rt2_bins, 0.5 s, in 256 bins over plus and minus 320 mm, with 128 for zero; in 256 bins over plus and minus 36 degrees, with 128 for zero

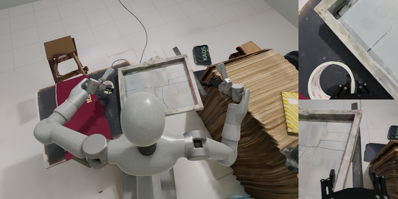R 457 -428 260, 74 31 -60, 38 -93 -1, 71. L 530 228 118, 45 -31 -84, -56 -83 0, 7. Camera -192 3 1244, 48 -3 -88, -7 -100 0

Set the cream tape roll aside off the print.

0 128 128 128 128 128 128 0 131 136 119 128 128 128 255
